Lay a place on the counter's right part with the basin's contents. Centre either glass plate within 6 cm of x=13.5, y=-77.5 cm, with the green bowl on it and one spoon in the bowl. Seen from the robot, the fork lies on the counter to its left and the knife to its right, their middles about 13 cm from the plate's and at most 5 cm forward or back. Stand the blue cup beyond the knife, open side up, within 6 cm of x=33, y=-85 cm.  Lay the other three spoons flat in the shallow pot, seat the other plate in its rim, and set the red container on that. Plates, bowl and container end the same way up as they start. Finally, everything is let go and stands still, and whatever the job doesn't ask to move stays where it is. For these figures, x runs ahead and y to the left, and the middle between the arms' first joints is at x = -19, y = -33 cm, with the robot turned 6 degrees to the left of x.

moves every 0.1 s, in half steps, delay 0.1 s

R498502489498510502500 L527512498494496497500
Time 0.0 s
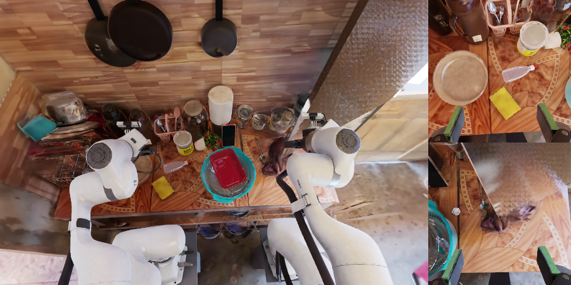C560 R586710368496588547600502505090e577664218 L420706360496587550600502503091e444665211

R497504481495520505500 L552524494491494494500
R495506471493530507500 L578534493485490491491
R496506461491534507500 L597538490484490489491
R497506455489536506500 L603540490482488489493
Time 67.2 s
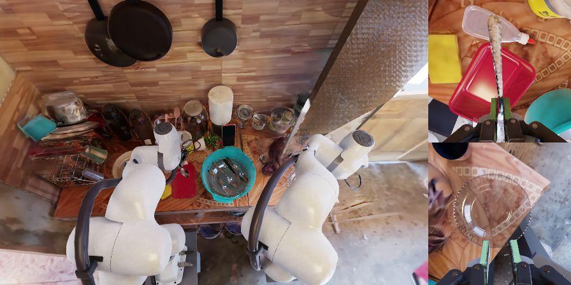C560 R627748349507600505560500420029e541647267 L449762367501600500578499563011e446638264

L419518511
L419522513
L408524515
L423524514
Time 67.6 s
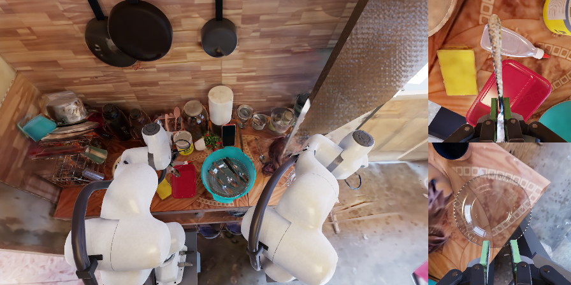C560 R627748349507600505560500420029e541647267 L438763368501600501578499563011e445637265

L420524515
L416524519
L405524521
L420520521
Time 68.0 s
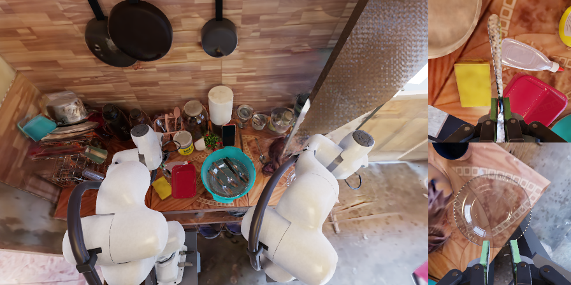C560 R627748349507600505560500420029e541647267 L426765368501600501578499563011e443637268

L417522523
L415524525
L405524525
L417524523
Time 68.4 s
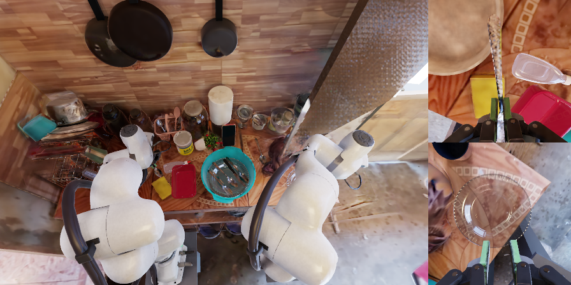C560 R627748349507600505560500420029e541647267 L414767370501600501578499563011e440637273

L413524522
L411526524
L401528524
L415526523
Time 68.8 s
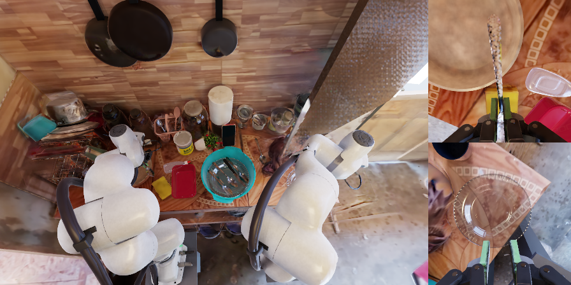C560 R627748349507600505560500420029e541647267 L403769371501600502578498563011e437637278

L413532522
L411538522495504503490
L401544522495504503490
L418540519495504503490
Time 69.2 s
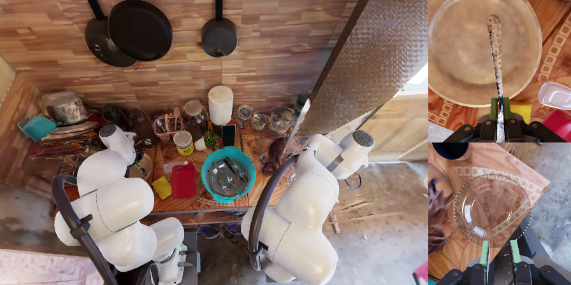C560 R627748349507600505560500420029e541647267 L392771373501600502578498562011e432638284

L435562516496504501490
L453582515494504501490
L464596512494502501490
L472582512494502501490
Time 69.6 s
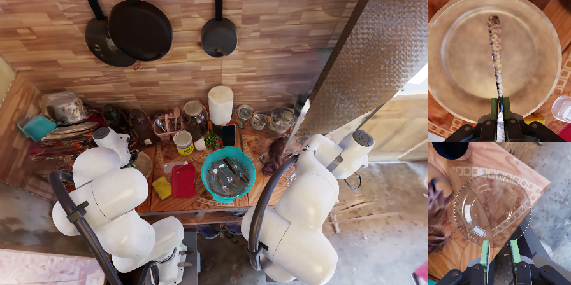C560 R627748349507600505560500420029e541647267 L383777374501600502578498562011e428640291

L476576510
L480566511
L482560509
L485552508
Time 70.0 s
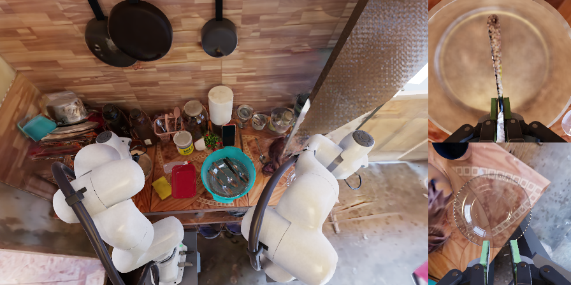C560 R627748349507600505560500420029e541647267 L382787374501600501578499562011e423642298

L485548506
L487542506
L487540506
L487538506
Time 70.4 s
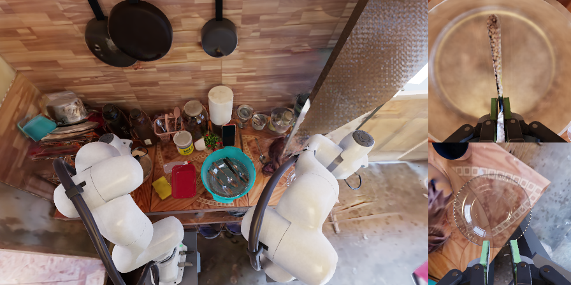C560 R627748349507600505560500420029e541647267 L382791374501600501578499562011e421644302

L487538506
L489538506
L489536504
L489530504
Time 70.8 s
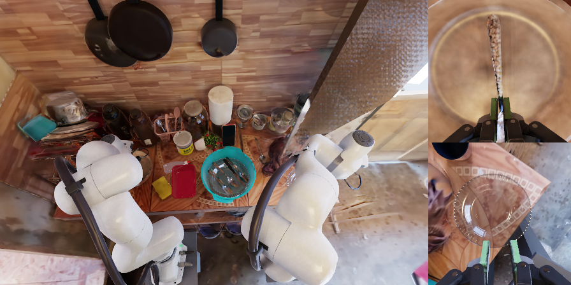C560 R627748349507600505560500420029e541647267 L381794374500600501578499562011e420645304

L489524504
L489520504
L491518505
L491518503
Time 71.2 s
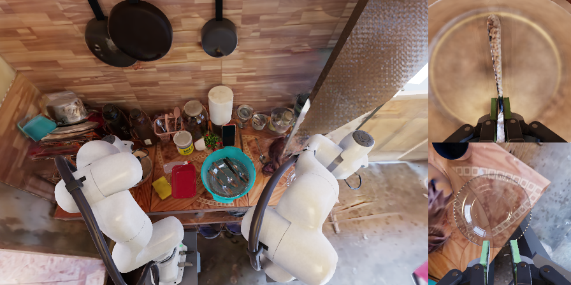C560 R627748349507600505560500420029e541647267 L381795375500600501578499562011e420646305

L491516503
L493512503
L497508504
hold
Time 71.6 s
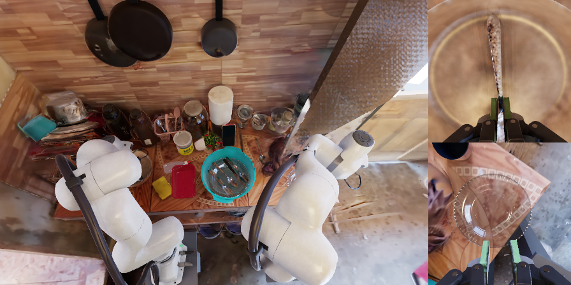C560 R627748349507600505560500420029e541647267 L380797375501600500579499562011e419647307

hold
L502496498
L500496498
L500496498
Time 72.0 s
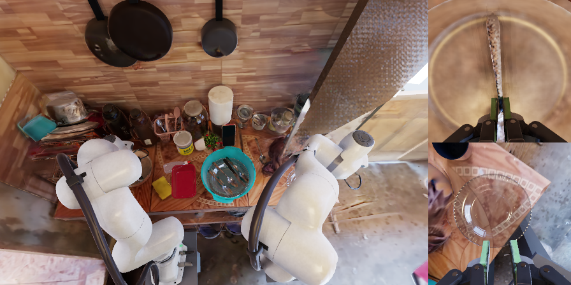C560 R627748349507600505560500420029e541647267 L380798375500600500579500561010e418648308

L500496498
L500496498
L502496498
L502496498
L502496498
L502496498500498500514
L502496498500498500508
L502496498500498500508
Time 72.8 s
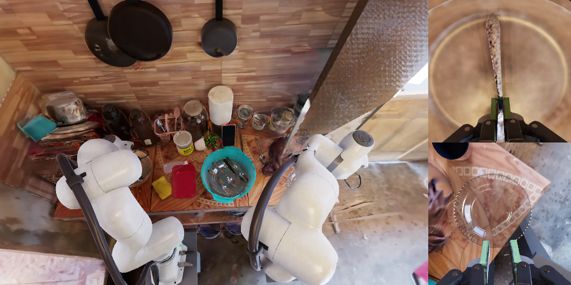C560 R627748349507600505560500420029e541647267 L380798375500600500579500561015e418648308

L502496498
L503498496
L503500496
L503500494
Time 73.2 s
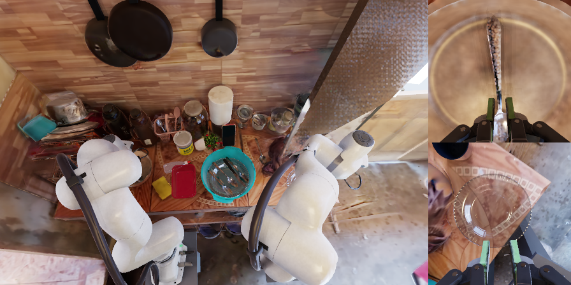C560 R627748349507600505560500420029e541647267 L380797376500600500579500562018e419647307

L503502494
L503500494
L503500496
hold
L504470499
L504442499
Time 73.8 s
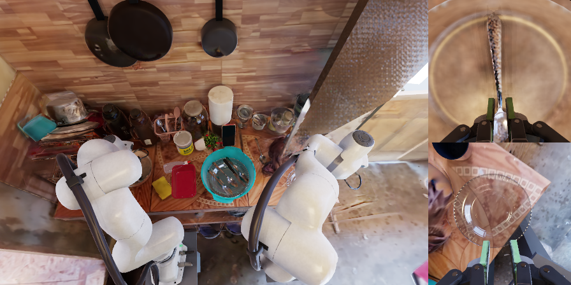C560 R627748349507600505560500420029e541647267 L380797375500600500579500562018e419647306

L531408497
L558386495
L583400491
L597424488
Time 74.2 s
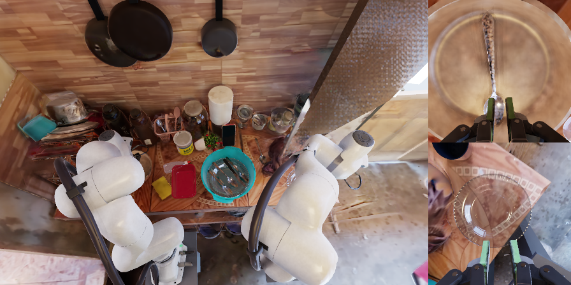C560 R627748349507600505560500420029e541647267 L384786376500600499579500562018e424643300

L602450484
L573474486
L571480487
L573480490500502500500
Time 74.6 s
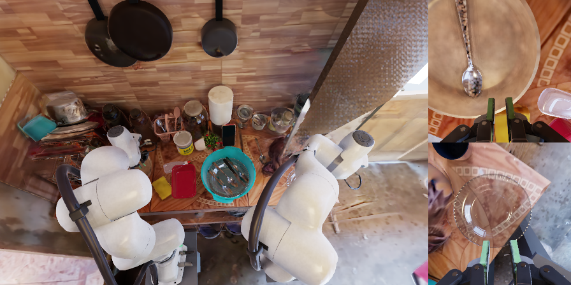C560 R627748349507600505560500420029e541647267 L397778375500600500579500562018e431639290

L586476492
L570480495
L574476494
L576476494
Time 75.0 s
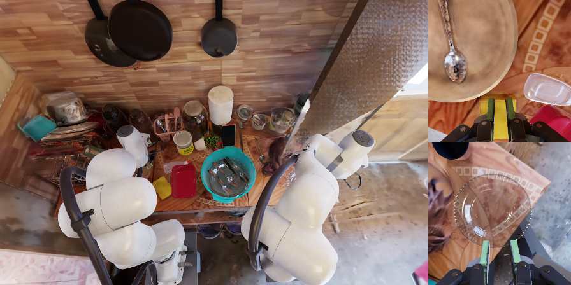C560 R627748349507600505560500420029e541647267 L408776373500600500579501561018e435638285

L588474494
L572478496
L578476496
L582474497
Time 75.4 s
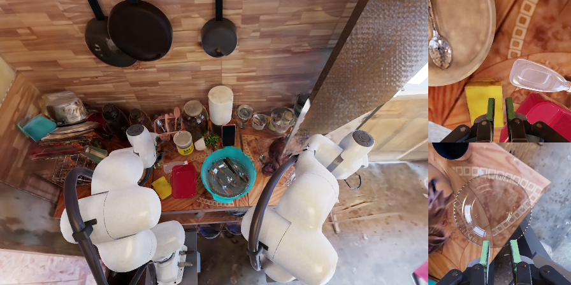C560 R627748349507600505560500420029e541647267 L418773372498600499580502560018e438637280

L596472497
L577478498
L580476497
L584476497
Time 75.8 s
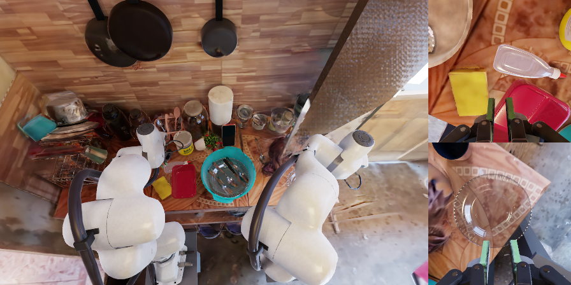C560 R627748349507600505560500420029e541647267 L429770372498600500580502560018e441637275

L596474497
L579478499
L582478497
L585476498
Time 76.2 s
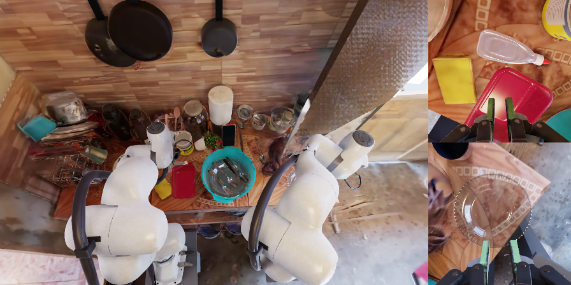C560 R627748349507600505560500420029e541647267 L441767371498600500580502560018e443637272

L596474497
L579478499
L583478501
L589478502
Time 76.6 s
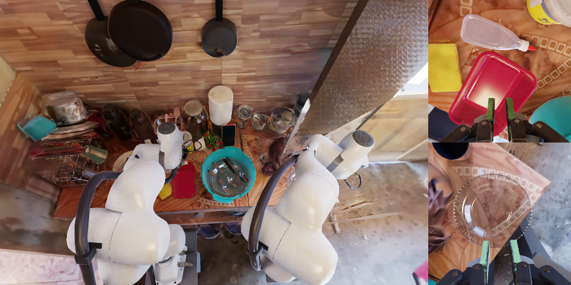C560 R627748349507600505560500420029e541647267 L451765369498600500580502560018e445637268

L603476503
L586480506
L590480507
L594482505
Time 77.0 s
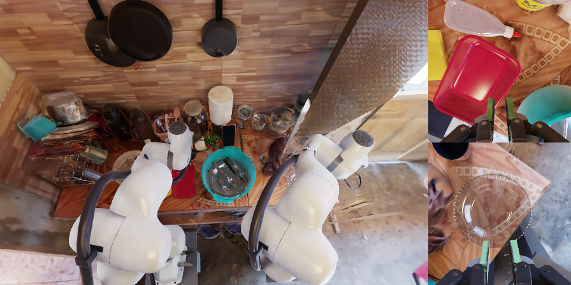C560 R627748349507600505560500420029e541647267 L462763368497600501580502560018e446637267

L607482505499500494500
L590484507497502493500
L594488505497502493500
L600492506497500493500
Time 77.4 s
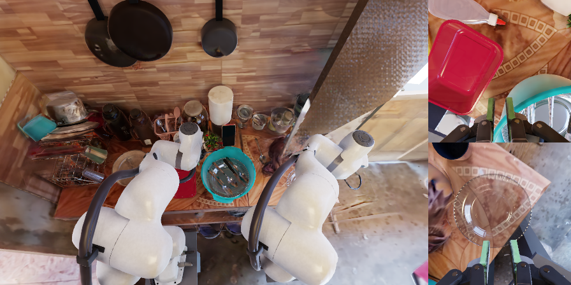C560 R627748349507600505560500420029e541647267 L473761367497600502580502560018e447638266

L614494507495500493500
L598498506495500493500
L602498507493500491500
L604500507493500491500
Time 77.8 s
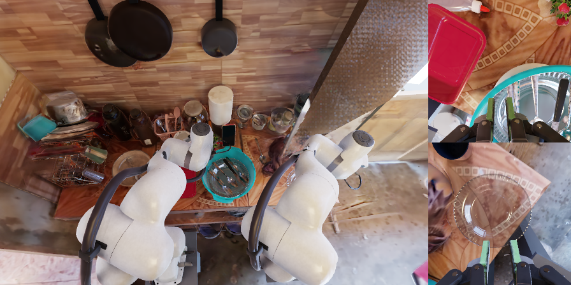C560 R627748349507600505560500420029e541647267 L484760366496600503580501560018e448638267

L616500507493500493500
L598500506493500493500
L602500507495500493500
L604500509495500495500
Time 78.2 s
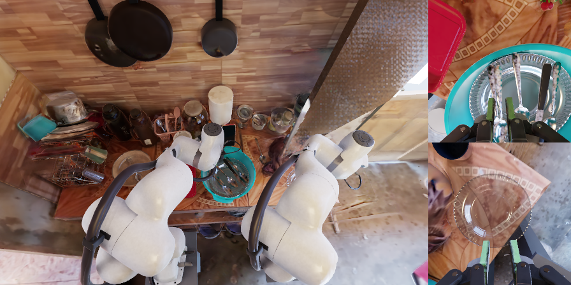C560 R627748349507600505560500420029e541647267 L495760365498600502580501560018e449638270

L614500509495500495500
L596500510495502495500
L598500508493502495500
L594500509493502495500
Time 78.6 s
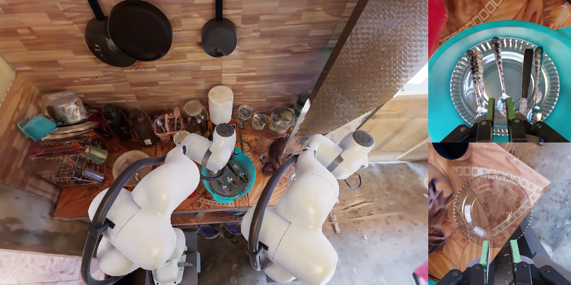C560 R627748349507600505560500420029e541647267 L507759365498600503580500560018e450638275

L596500508495500495500
L592500507495500495500
L580500507495500495500
L567500509493502495500
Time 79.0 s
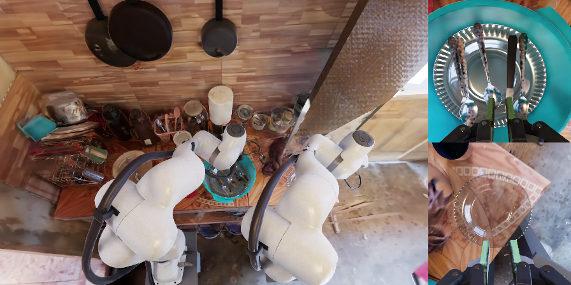C560 R627748349507600505560500420029e541647267 L516759364497600503580500560018e451638280

L559500510493502495500
L555500509493502495500
L551500508495500495500
L552500506495500495500
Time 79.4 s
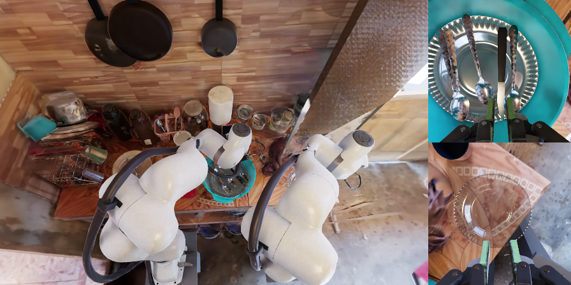C560 R627748349507600505560500420029e541647267 L521759364498600502580501560018e452639283

L550500506495500495500
L550498506495502495500
L543498507495502495500
L537500508495502495500
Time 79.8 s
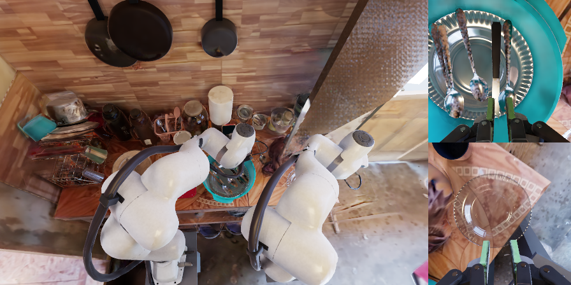C560 R627748349507600505560500420029e541647267 L524759364498600502580500560018e452639285

L531500509495500495500
L529500509495500495500
L527498508495500495500
L527498508495502495500
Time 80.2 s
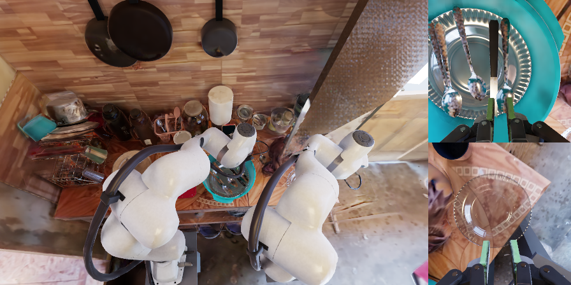C560 R627748349507600505560500420029e541647267 L526759364498600502580500560018e452639287

L523500506495502495500
L517502505
L508502503
hold
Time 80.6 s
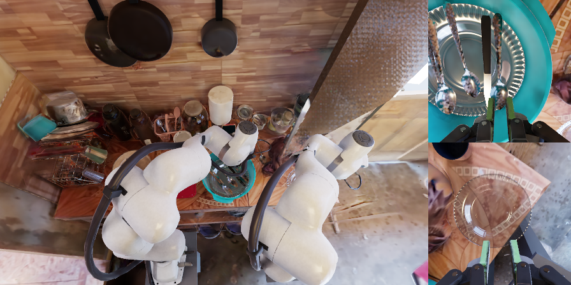C560 R627748349507600505560500420029e541647267 L529759365500600500580500560018e452640289

hold
L496498499
L496496499
L496498497
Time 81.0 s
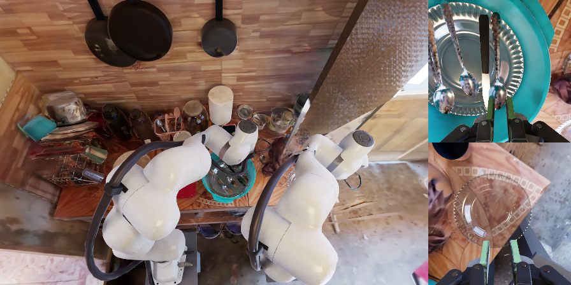C560 R627748349507600505560500420029e541647267 L529759365500600499580500560018e452640291

L496498499
L496498499
L496498499
L496498499
L496498497
L493524503
L493550507
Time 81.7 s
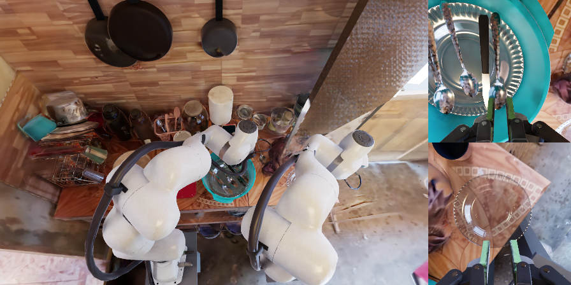C560 R627748349507600505560500420029e541647267 L529759365500600499580500559018e452640291

L492574511
L498588514
L504586515
L508578513
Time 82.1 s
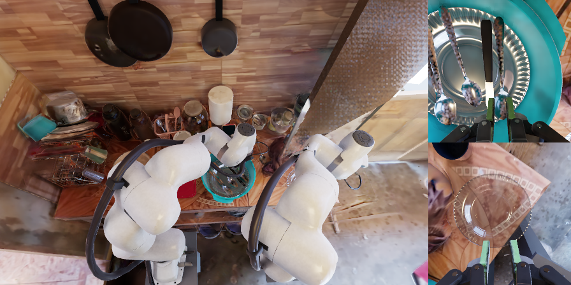C560 R627748349507600505560500420029e541647267 L527766366499600499582502557018e452641295

L511566510
L513556508503496496500
L513544504502496498500
L514540502504496499500
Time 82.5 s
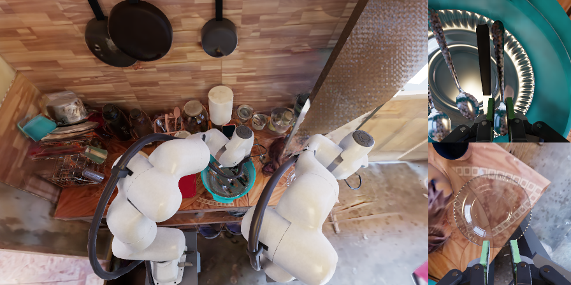C560 R627748349507600505560500420029e541647267 L526774367499600498582502557018e452644301

L514536502504494499500
L514536502505494497500
L512538502503494496500
L512538502503494496500
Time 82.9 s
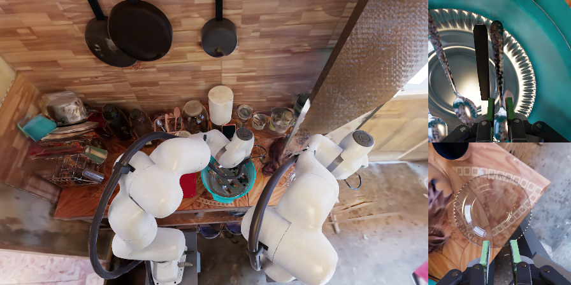C560 R627748349507600505560500420029e541647267 L526777367499600499582502557018e453645304

L510536500502494498500
L512530500502494498500
L512524500502496498500
L512520500505496497500
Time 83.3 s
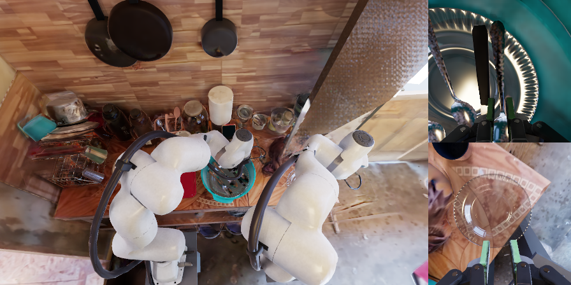C560 R627748349507600505560500420029e541647267 L526779367499600498582502557018e453645305

L512518502505496497500
L512518502505496497500
L508516499
L506512499
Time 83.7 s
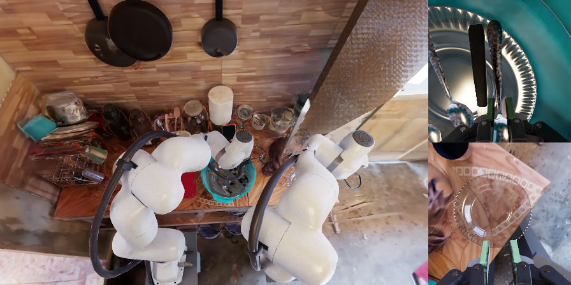C560 R627748349507600505560500420029e541647267 L527780367500600500581500558018e453646306

L502506500
hold
hold
hold
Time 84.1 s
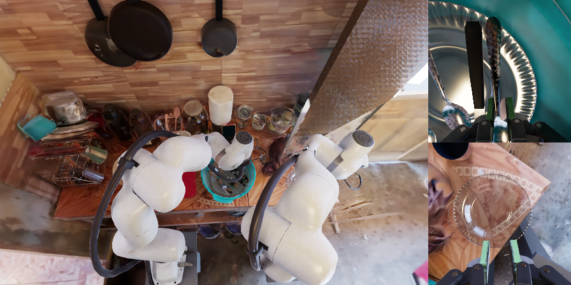C560 R627748349507600505560500420029e541647267 L528782367500600500581500559018e454646307

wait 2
L498498500500500502482
L498498500500500502482
L500498500500500500485
L500498500500500500492
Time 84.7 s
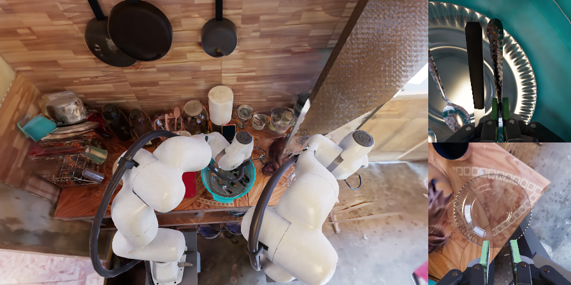C560 R627748349507600505560500420029e541647267 L528782367500600500581500559008e454646307

L500498500500500500492
L500498500500500500492
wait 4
L498478498
L496460497
L489436492
L480418485
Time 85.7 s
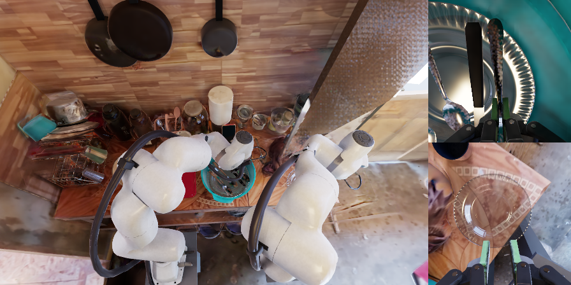C560 R627748349507600505560500420029e541647267 L528780368501600501580499560008e453646305

L460404469
L442398456
L435412453
L436428455
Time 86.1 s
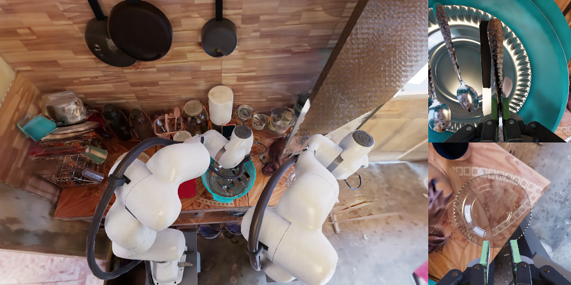C560 R627748349507600505560500420029e541647267 L526767366501600500580499560008e452641294

L451456466
L468478474
L479494482
L488502486494504501492
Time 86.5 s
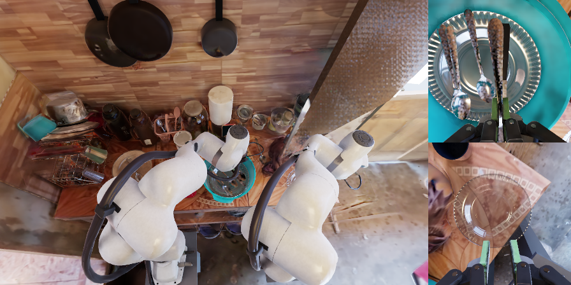C560 R627748349507600505560500420029e541647267 L520760362500600503580499560008e451638281

L492504489494504499492
L495502491
L499500494
L499498496
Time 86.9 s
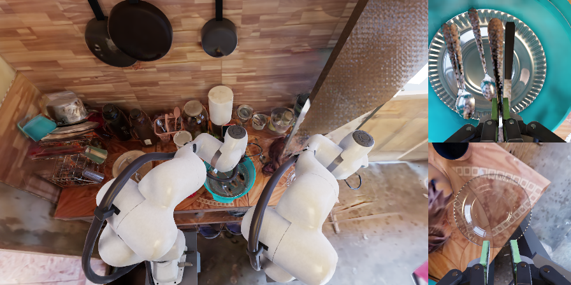C560 R627748349507600505560500420029e541647267 L519760361500600500580500559008e451638280

L500496498
hold
hold
hold
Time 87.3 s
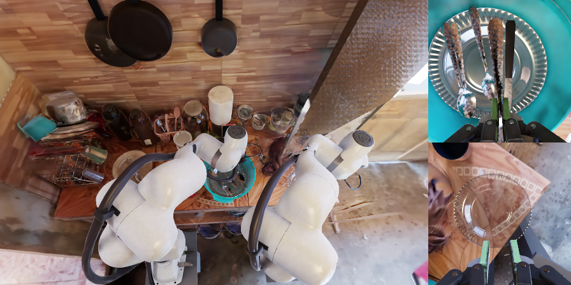C560 R627748349507600505560500420029e541647267 L519760361500600500581500559008e452638279

hold
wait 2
L471498503500504500492
L441494504500508500492
L441492504500508500492
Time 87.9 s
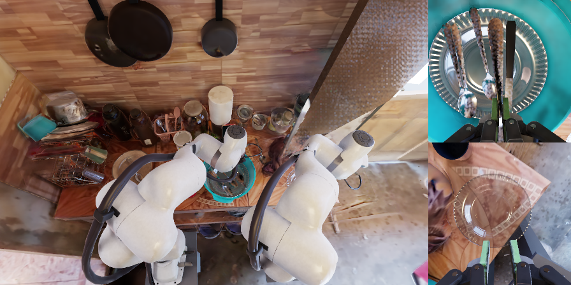C560 R627748349507600505560500420029e541647267 L518760361500600500581500558008e451638278

L426490506502510500492
L418488505502512500492
L406488503502514500492
L421490501502512502492
